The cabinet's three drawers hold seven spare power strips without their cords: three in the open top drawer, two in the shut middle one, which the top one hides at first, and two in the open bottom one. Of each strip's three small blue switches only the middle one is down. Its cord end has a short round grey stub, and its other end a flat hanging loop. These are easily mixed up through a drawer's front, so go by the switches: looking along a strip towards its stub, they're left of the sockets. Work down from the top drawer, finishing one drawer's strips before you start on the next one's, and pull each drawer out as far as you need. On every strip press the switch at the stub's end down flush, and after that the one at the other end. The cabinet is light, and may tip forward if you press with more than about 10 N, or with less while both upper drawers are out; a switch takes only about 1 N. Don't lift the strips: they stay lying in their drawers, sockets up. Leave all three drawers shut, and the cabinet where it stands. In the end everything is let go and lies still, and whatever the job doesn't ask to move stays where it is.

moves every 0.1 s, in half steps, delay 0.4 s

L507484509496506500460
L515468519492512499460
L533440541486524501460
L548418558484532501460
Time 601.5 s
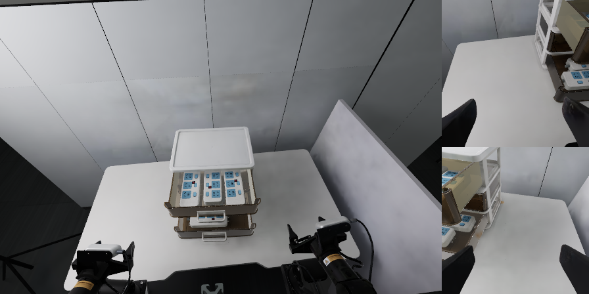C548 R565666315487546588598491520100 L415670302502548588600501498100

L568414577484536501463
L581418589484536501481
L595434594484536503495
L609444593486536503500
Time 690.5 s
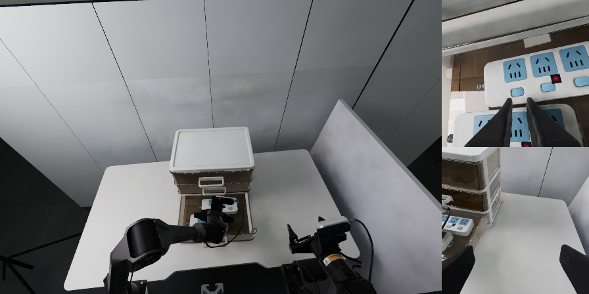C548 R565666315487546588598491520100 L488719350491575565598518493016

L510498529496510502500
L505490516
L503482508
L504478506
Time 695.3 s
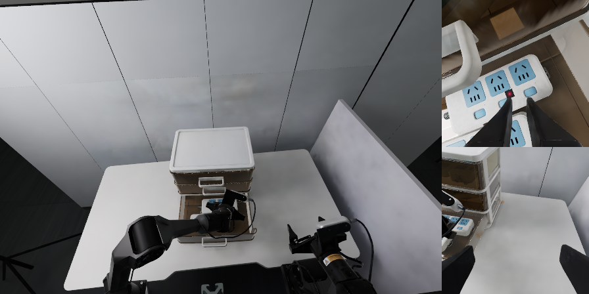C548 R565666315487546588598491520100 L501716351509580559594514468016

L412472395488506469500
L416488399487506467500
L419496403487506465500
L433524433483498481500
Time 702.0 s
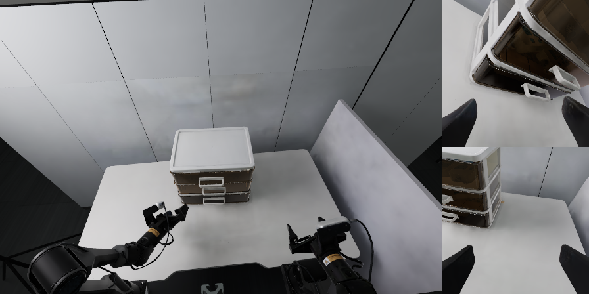C548 R565666315487546588598491520100 L453698344539538584575435495099

L493516483494500502500
L497510490
L498506496
hold
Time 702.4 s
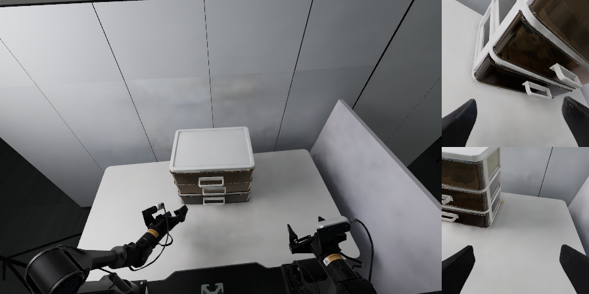C548 R564666315487546588598491520100 L453699343539539583576436495099

hold
hold
hold
hold
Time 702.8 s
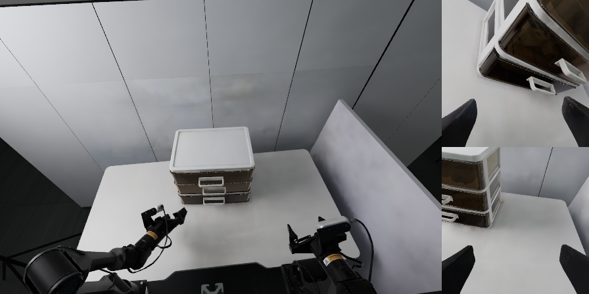C548 R564666315487546588598491520100 L452701341538542583577436497099

hold
hold
hold
hold
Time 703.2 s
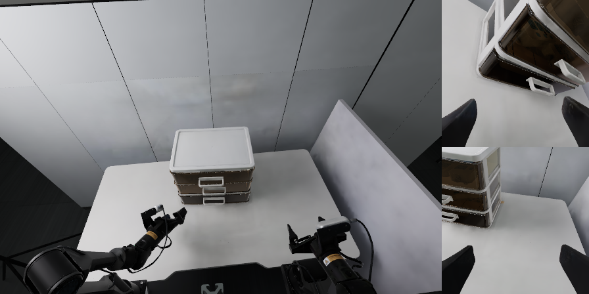C548 R564666315487546588598491520100 L452700342538541583576436497099

hold
hold
hold
hold
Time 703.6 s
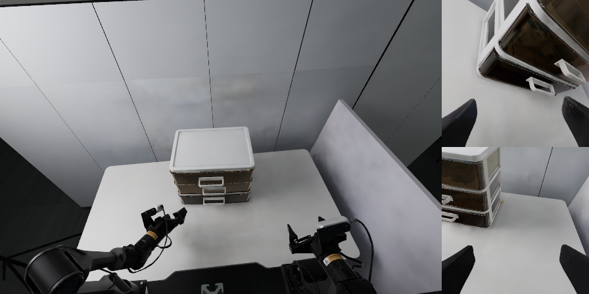C548 R564666315487546588598491520100 L452701342538541583576436497099

hold
hold
hold
hold
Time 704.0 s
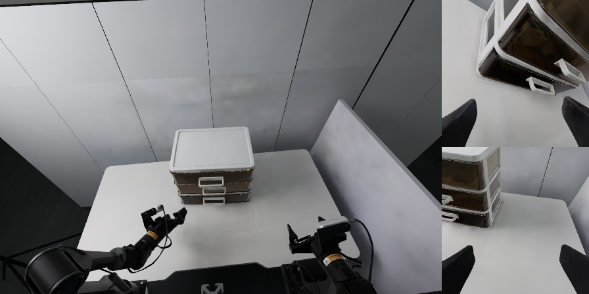C548 R564666315487546588598491520100 L452701341538541583577436496099

done
